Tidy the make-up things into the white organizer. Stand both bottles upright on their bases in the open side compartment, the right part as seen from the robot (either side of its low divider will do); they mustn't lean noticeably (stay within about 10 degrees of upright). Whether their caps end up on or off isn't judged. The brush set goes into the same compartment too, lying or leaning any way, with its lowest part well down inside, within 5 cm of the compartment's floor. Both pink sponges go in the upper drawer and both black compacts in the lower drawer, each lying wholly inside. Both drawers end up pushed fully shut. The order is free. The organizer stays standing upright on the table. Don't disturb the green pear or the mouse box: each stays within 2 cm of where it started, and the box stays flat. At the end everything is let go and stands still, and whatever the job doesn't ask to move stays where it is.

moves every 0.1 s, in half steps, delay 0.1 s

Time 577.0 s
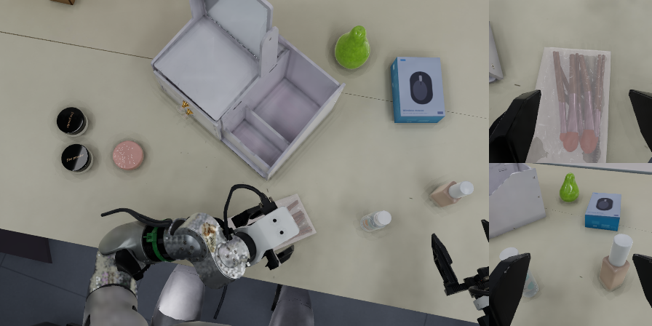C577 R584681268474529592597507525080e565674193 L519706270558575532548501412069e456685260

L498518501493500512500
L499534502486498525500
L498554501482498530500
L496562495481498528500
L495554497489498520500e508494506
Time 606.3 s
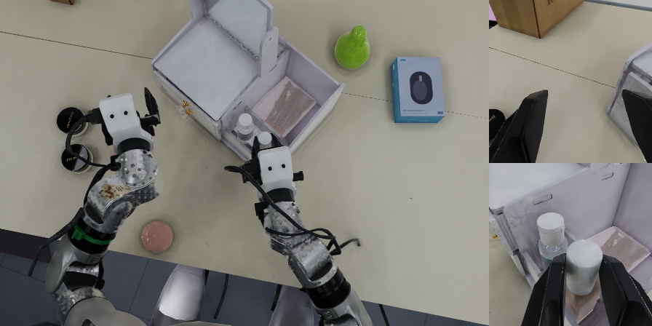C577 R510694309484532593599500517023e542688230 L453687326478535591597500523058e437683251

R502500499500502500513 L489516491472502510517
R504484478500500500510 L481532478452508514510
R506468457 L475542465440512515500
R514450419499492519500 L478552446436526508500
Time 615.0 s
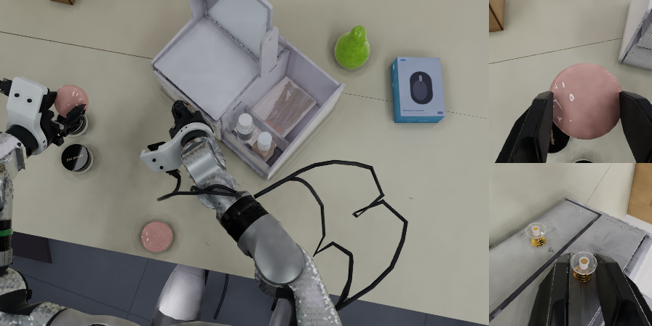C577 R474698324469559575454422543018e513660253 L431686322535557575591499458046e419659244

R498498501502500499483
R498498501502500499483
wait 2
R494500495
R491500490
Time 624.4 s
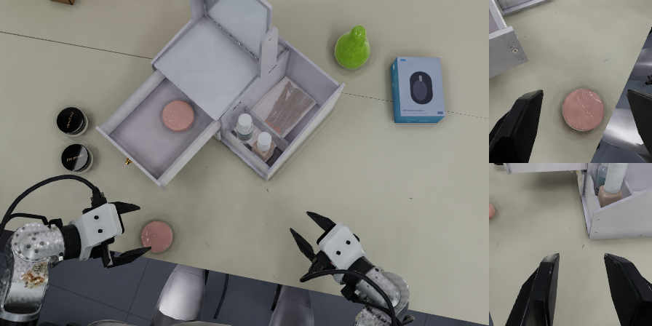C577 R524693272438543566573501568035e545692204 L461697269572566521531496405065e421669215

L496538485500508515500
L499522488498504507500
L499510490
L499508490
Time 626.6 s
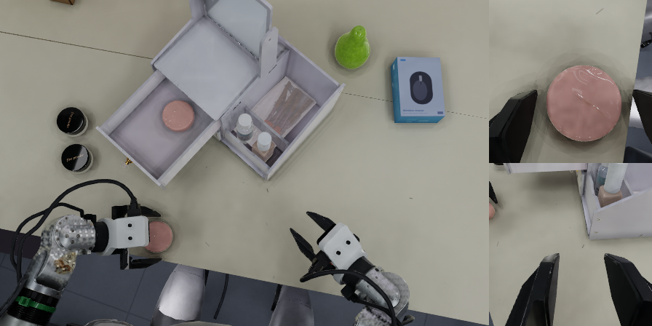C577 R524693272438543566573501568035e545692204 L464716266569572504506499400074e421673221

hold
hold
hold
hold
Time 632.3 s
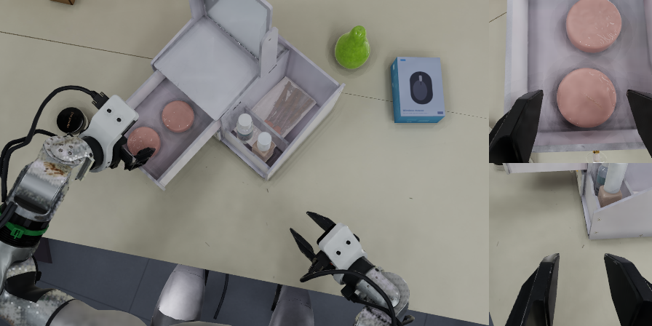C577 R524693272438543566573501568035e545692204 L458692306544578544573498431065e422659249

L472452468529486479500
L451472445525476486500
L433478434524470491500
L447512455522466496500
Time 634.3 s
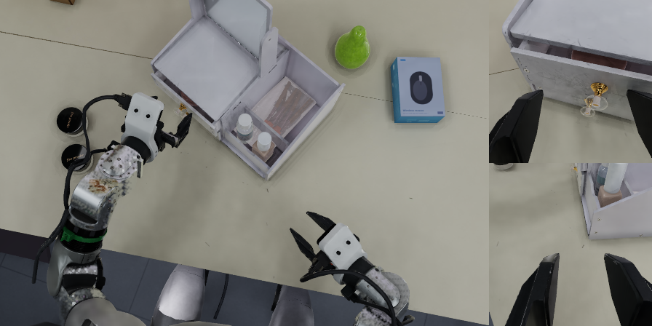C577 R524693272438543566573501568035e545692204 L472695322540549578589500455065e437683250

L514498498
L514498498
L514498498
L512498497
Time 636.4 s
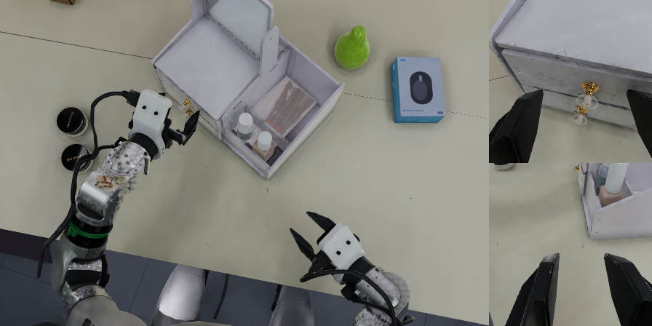C577 R524693272438543566573501568035e545692204 L475695323541548577588500453065e438683252

hold
L480498481497500503471
L462494461495500504471
L463512459481516512482
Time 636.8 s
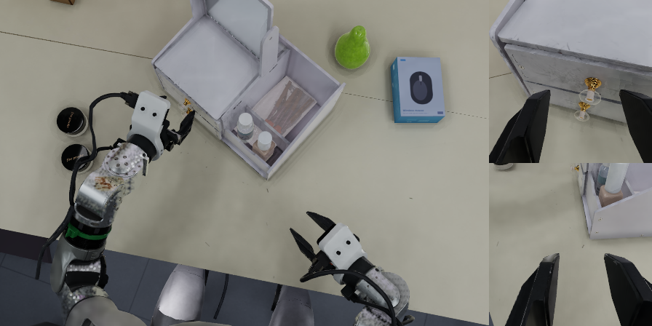C577 R524693272438543566573501568035e545692204 L473695322540549577589500454046e437683251

L477534471470532519500
L489552491467536522500
L501560498468532520500
L501544504479520512500
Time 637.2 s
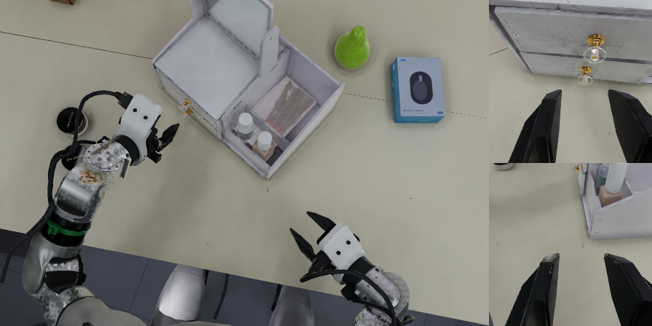C577 R524693272438543566573501568035e545692204 L470700318546564561579501439036e431676252

L496536501484512511500
L494520500491506507500
L494506502
L494500502
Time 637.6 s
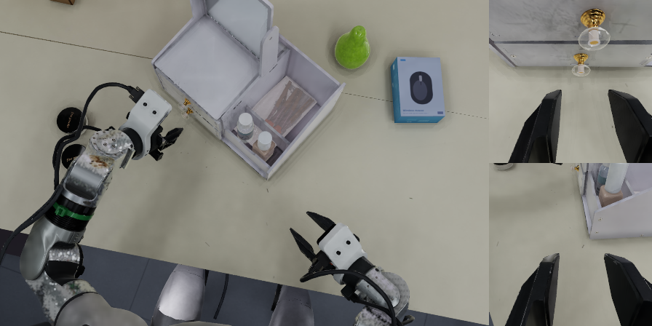C577 R524693272438543566573501568035e545692204 L470706318548571551574499432036e432673256

L495496504
L493494504
L493494504
L495496504
L497496503
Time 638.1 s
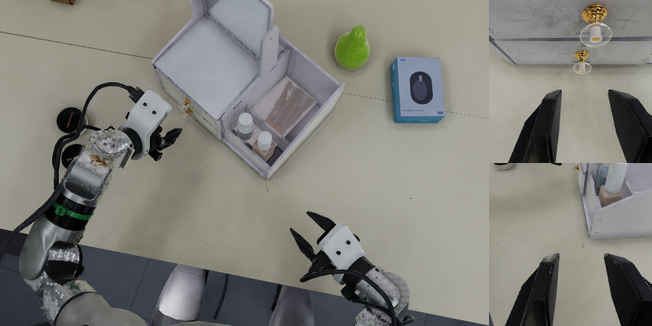C577 R524693272438543566573501568035e545692204 L470706318547572551574499432036e432673256

L497496503
hold
hold
hold
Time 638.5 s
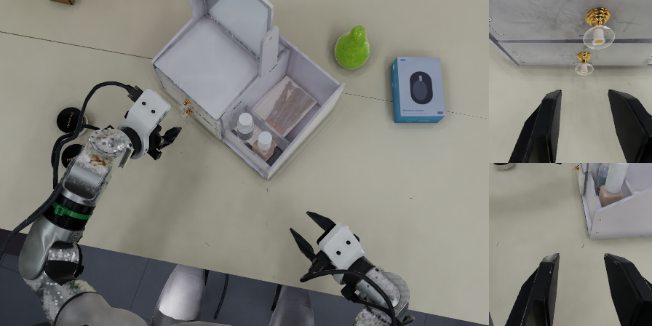C577 R524693272438543566573501568035e545692204 L470705318547572552574500433036e432673257

hold
L517516516
L535532534
L539542535
L526550524
L513532511
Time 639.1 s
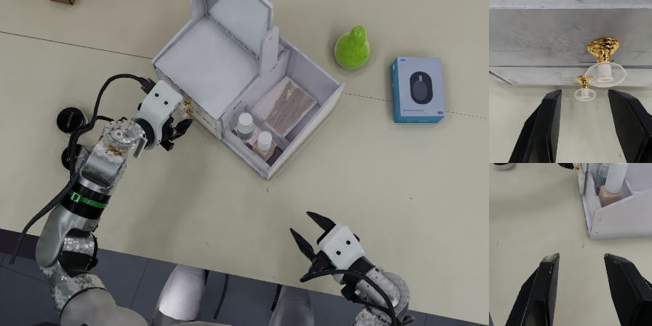C577 R524693272438543566573501568035e545692204 L475709323547571552574499433036e437674260

L507516504
L504506499
L508502498
L508502498
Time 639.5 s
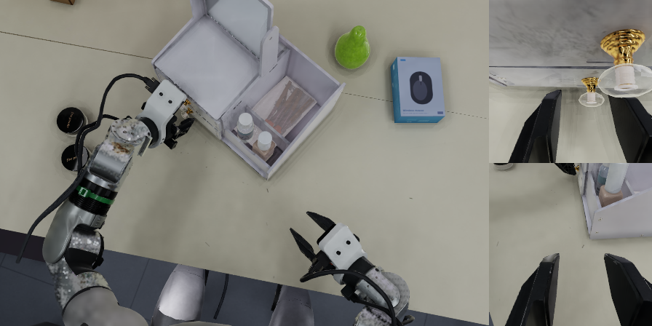C577 R524693272438543566573501568035e545692204 L475712325546572552575500434036e439675261

L508502498
L508500498
L504500499
hold
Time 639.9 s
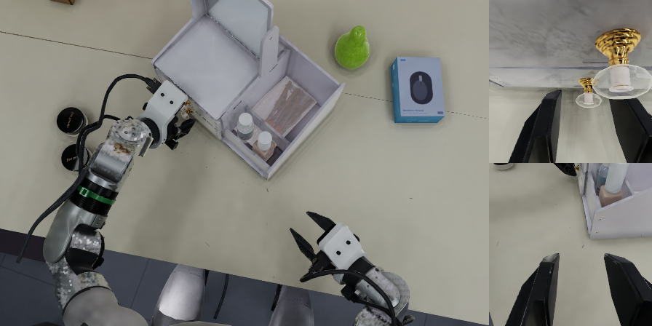C577 R524693272438543566573501568035e545692204 L475712324547572552574500433036e439675261

hold
L502500499500500500464
L500500500500500500464
L500500500500500500478
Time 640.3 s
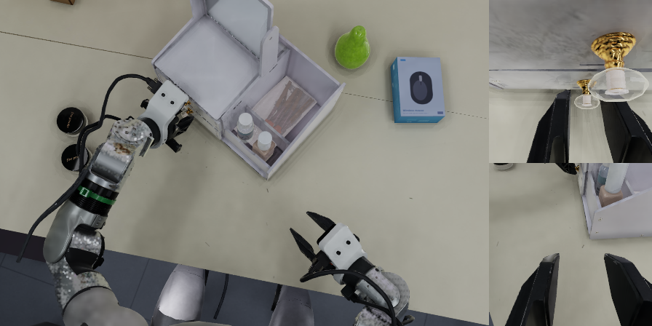C577 R524693272438543566573501568035e545692204 L476712324547572552574500433020e439675261

L500500500500500500483
L500500500500500500483
L500500500500500500483
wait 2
L491500490
L484500482
L470498467
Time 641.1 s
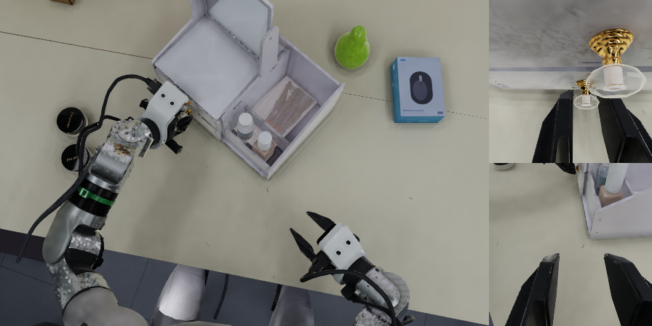C577 R524693272438543566573501568035e545692204 L475712324547571552574500432018e438675260

L461498457
L454498449
L449498446
L451496445
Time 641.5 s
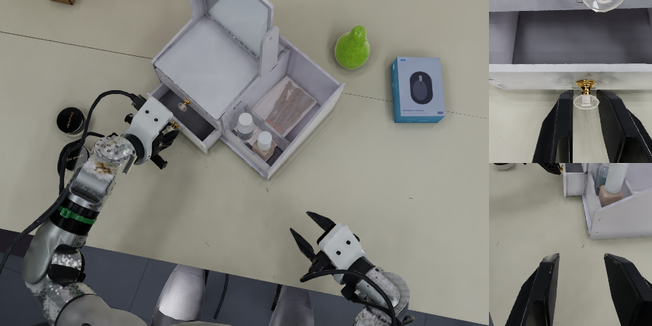C577 R524693272438543566573501568035e545692204 L468712316547571552573501432018e431675253

L452496447
L452498449
L453498451
L458496456
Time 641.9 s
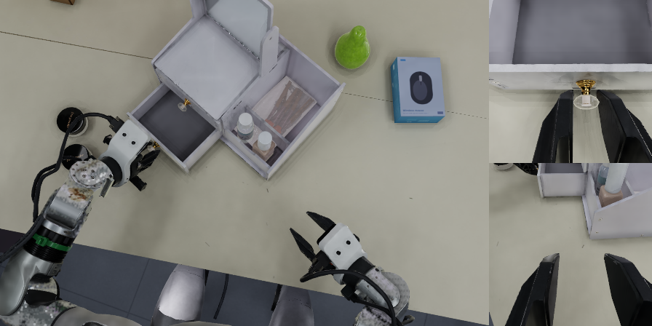C577 R524693272438543566573501568035e545692204 L460712307547571552574501432018e424673243

L461498459
L467498466
L471498473
L481498485
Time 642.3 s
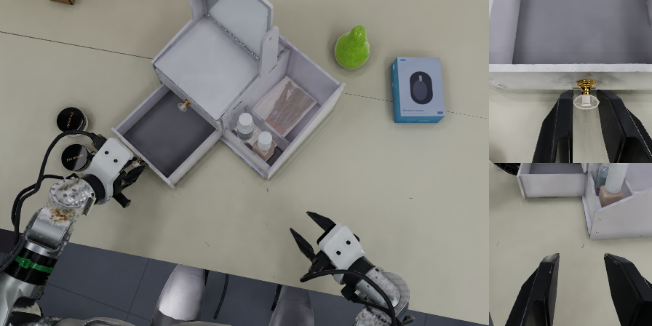C577 R524693272438543566573501568035e545692204 L454712300547571552574501432018e420670235

L490498493
L495498497
L495498497
L495498497
L495498497
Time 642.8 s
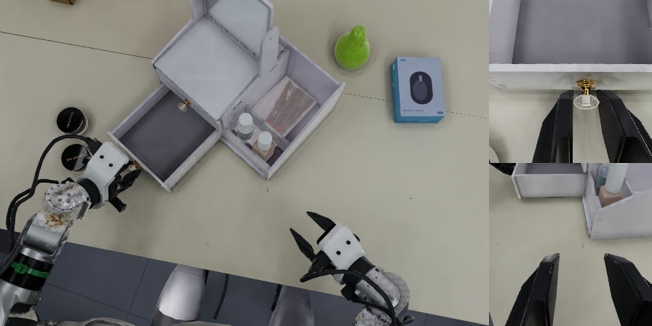C577 R524693272438543566573501568035e545692204 L452712299547571552574500433018e420669233

L496498499
hold
hold
hold
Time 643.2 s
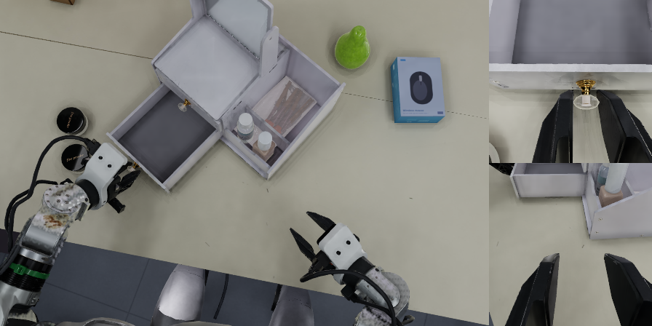C577 R524693272438543566573501568035e545692204 L452712298547572552574500433018e420669233

L499500502500500500540
L499500502500500500540
L498502501500500500540
L499506496498500501526
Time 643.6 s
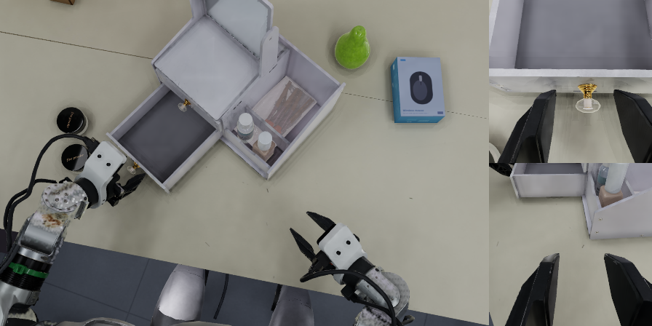C577 R524693272438543566573501568035e545692204 L452711299548571552574500433052e420669233

L499506496498500501512
L499504498
L499504498
L499504498
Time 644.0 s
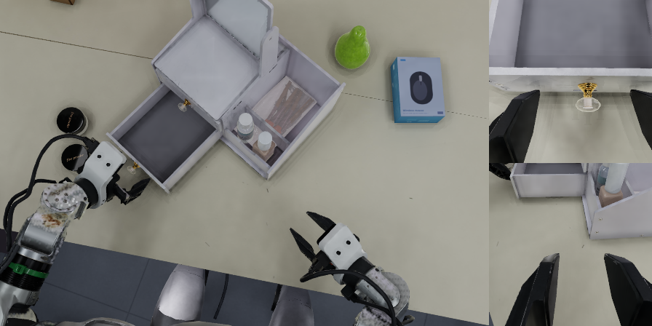C577 R524693272438543566573501568035e545692204 L452711299548571552574499433070e420669233

hold
L494476493
L488450487500498500500
L473426491494476502500
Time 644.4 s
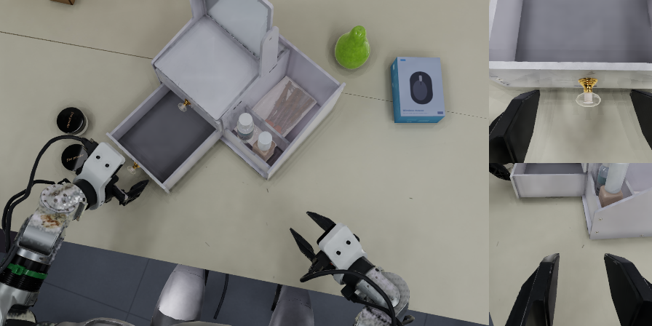C577 R524693272438543566573501568035e545692204 L451711297547572551574499433070e419668233

L462408505493456504500
L427438513487436506500
L398474513481426506500
L392510514481428506500
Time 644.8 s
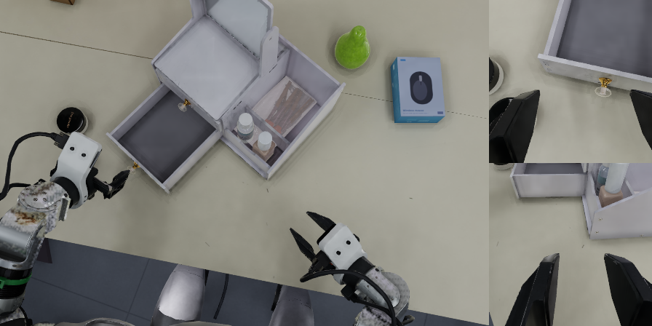C577 R524693272438543566573501568035e545692204 L442699299530576558590499455070e418665233

L401526510480434504500
L429528506485454504500e501498512
L450528500486468502500e498490507
L475518499492484502500
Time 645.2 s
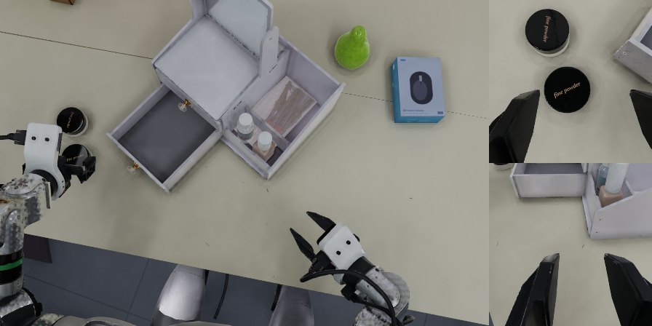C577 R524693272438543566573501568035e545692204 L426702301506582557599500490070e420667237

L492506502499492498500
hold
hold
hold
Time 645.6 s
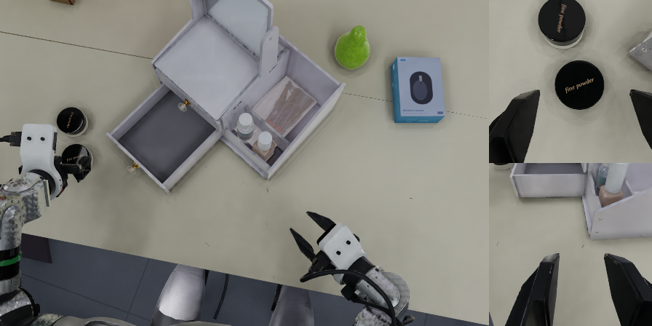C577 R524693272438543566573501568035e545692204 L424703301503583556600500495070e419667237

hold
L498520509
L496542516
L495560518
L494564516
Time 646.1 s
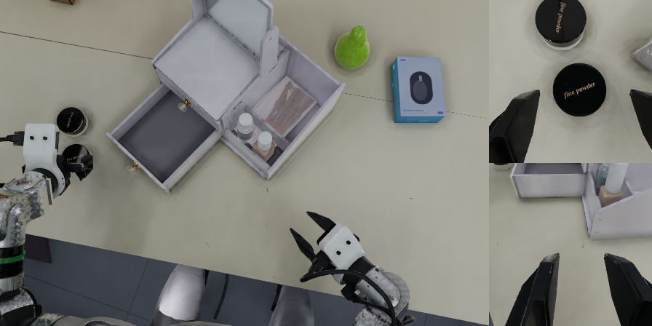C577 R524693272438543566573501568035e545692204 L424707303504583556600499495070e420668237

L496554509
L495542506
L497524503
L499510502
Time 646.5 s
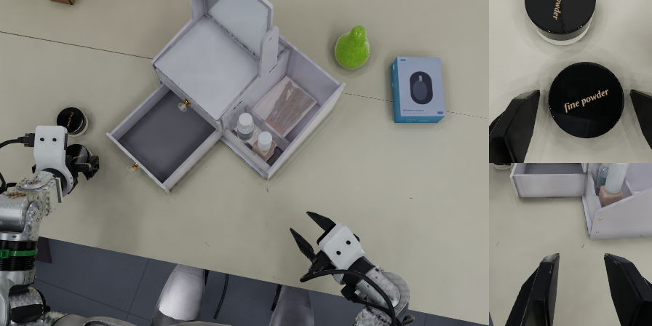C577 R524693272438543566573501568035e545692204 L424716304503583556600499496070e421670238

hold
hold
hold
hold
hold
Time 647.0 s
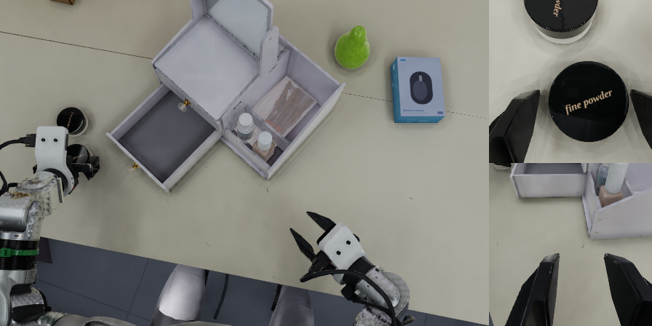C577 R524693272438543566573501568035e545692204 L424717304503583556600499496070e421671238

hold
L501500502500500500460
L501500502500500500460
L500500500500500500460
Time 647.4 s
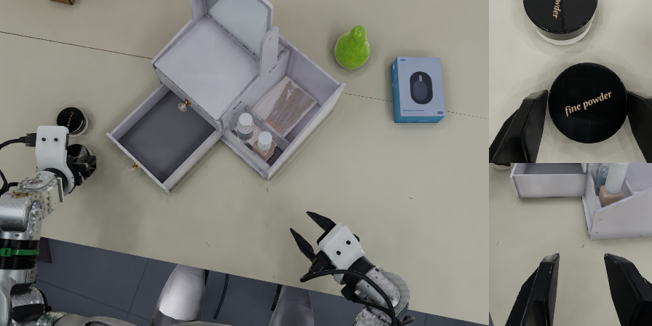C577 R524693272438543566573501568035e545692204 L424717305503583556600500495054e421671238

L498500499500500500460
L498500499500500500460
L498500499500500500460
hold
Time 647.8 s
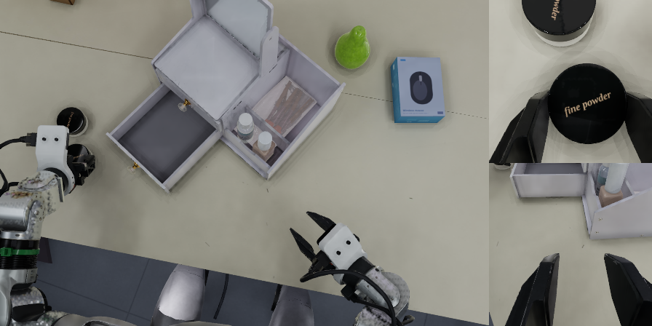C577 R524693272438543566573501568035e545692204 L424716305503582557600499495051e421671238

hold
L499466498
L499434498
L536412494499502484490
L566408489499504469490
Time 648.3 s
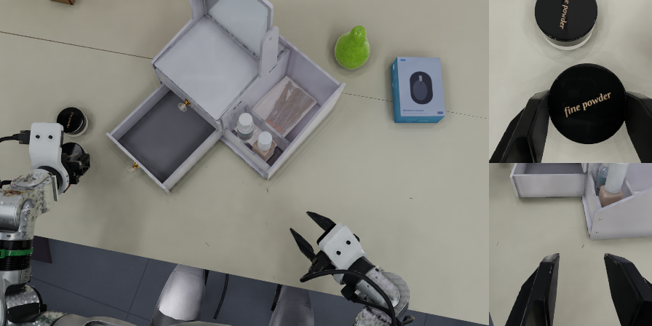C577 R524693272438543566573501568035e545692204 L423710304502583556600500496051e421669239

L616432504507534473490
L646458523519562486490
L660478535527580499490e506484534
L655486539530582504490e510482543
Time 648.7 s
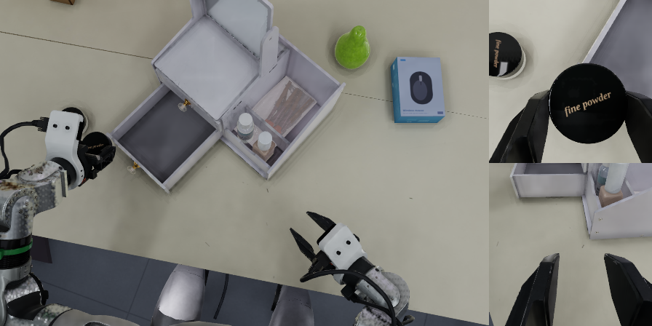C577 R524693272438543566573501568035e545692204 L442699306525578558596488474051e422667243

L642498536524576505490
L634512530519568507490
L585538521500544515490
L551556517485522521490
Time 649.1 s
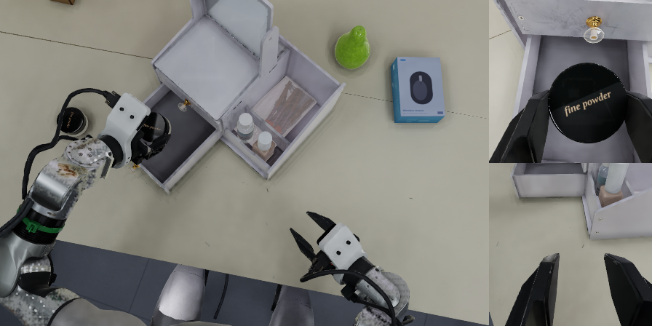C577 R524693272438543566573501568035e545692204 L467697314548570553575498434051e426665253

L522574512476506526490
L514576513474502526490
L510566514482500518490
L509550516493500510490
